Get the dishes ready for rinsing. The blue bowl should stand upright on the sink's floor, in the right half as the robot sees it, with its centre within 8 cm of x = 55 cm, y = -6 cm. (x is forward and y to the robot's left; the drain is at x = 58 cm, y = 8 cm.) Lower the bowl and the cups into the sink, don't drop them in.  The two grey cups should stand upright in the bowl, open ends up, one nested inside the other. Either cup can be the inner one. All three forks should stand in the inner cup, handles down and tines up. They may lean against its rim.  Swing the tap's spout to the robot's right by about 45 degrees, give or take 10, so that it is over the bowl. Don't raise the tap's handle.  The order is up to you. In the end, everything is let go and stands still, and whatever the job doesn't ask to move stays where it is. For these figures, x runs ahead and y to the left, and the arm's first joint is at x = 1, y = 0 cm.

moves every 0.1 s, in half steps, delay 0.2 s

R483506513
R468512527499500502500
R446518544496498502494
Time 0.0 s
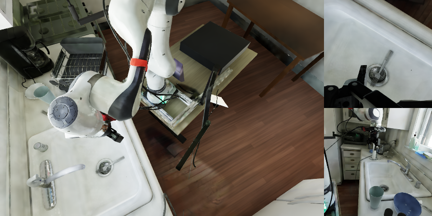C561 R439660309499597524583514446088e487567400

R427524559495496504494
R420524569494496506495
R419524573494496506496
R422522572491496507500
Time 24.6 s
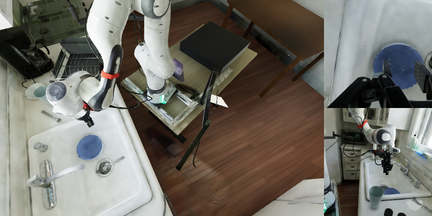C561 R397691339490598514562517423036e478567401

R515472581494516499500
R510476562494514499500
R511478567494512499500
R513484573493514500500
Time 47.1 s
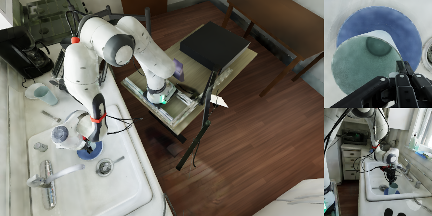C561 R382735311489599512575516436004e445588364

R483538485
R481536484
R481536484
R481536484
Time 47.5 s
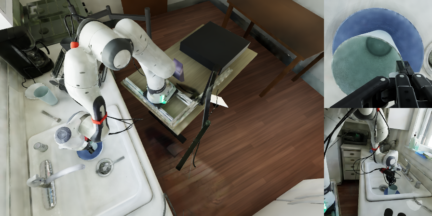C561 R383739312490599512575516436004e444590363

R482536483
R482530483
R482524483
R484520484
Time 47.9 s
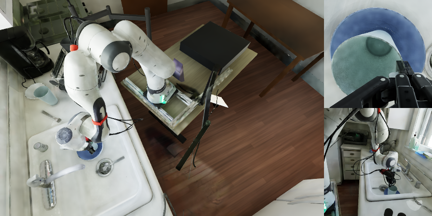C561 R382742312490599512575516436004e443592362

R484518484
R487516487
R492512490
R497508493
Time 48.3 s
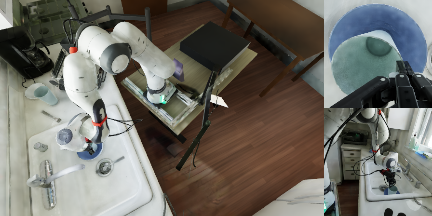C561 R381743311489599511574516435004e442593361

hold
hold
R502496501
R501496503
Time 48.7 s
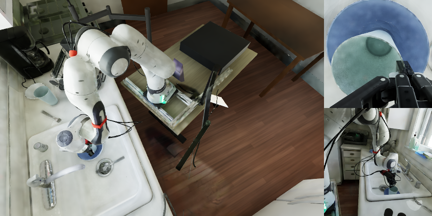C561 R380745309488599511574517434004e441595359

R501496503
R502496504
R502496504
R502496504
R502496504
R503496502
R503496502
R503496502
R503496502
R503498502
R503498502
R502498504
R502498504
R502498504
R502500504501500498520
R502500501501500498520
R502500501501500498519
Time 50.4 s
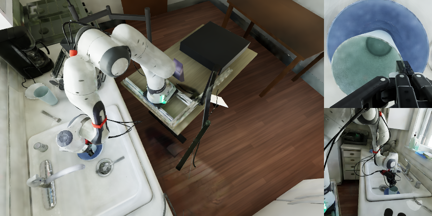C561 R380744310488599511573517434005e441594359

R502500501501500498510
hold
hold
hold
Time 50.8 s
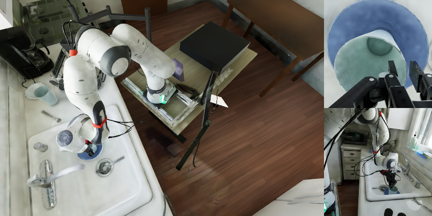C561 R380744310488599512573517434024e441594360

hold
hold
hold
hold
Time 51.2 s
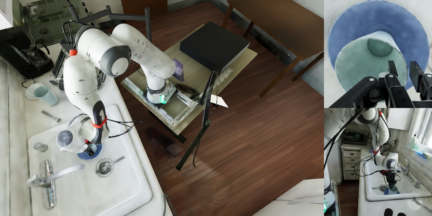C561 R380744310488599512574517434024e442594360

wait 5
R500478496
R503454495
R495412504
R486376515
R476354532
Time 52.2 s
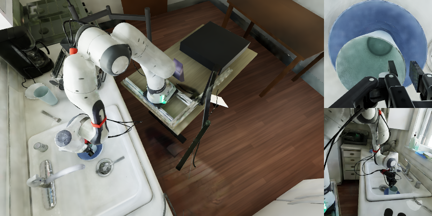C561 R380740309489599512574517434024e443591362

R471344545
R467350559498500499506
R466358566497500498506
R455376576497500498506
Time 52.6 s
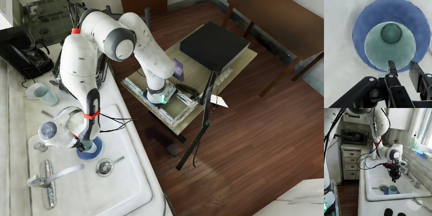C561 R374718313489599512573517434025e449583371

R445390584
R444418583
R443440576
R441456567
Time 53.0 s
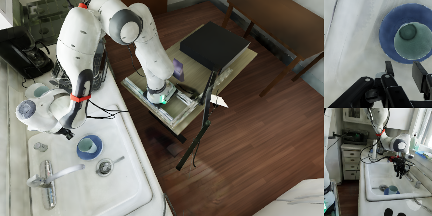C561 R366699325490599511574515434031e454576381

R454472547
R449478546
R443480550
R433476558
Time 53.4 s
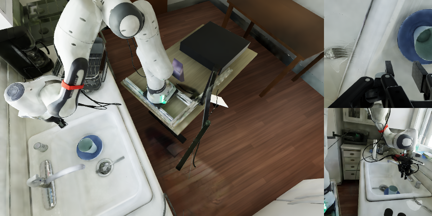C561 R359693334490599511574515434031e455574386

R442482547
R440484550497500501500
R436486553
R426486561
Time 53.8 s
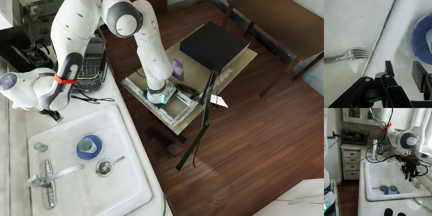C561 R352689343490599510574514434031e454574388

R435490550
R433494551500502500506
R428498550500502500506
R421498558
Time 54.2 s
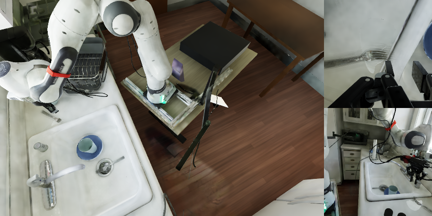C561 R345686352490599509574513434032e452574389

R430500547
R427506552
R423510554
R417512562
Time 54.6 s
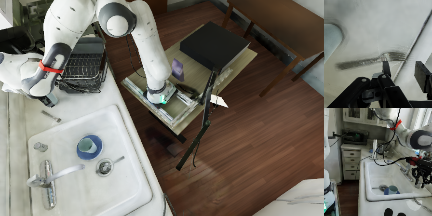C561 R337684360491599509574513434037e449576390

R428514550
R429518549
R434522540
R438524538
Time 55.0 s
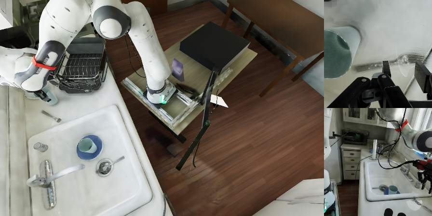C561 R330684369491599508574513434037e445578391

R442524535
R447522531
R452518525
R461516519
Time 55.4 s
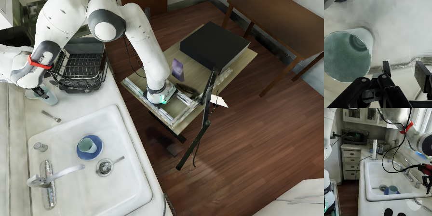C561 R324686374491599508574512434037e441580391

R465514516
R466516515
R465516516
R466518517
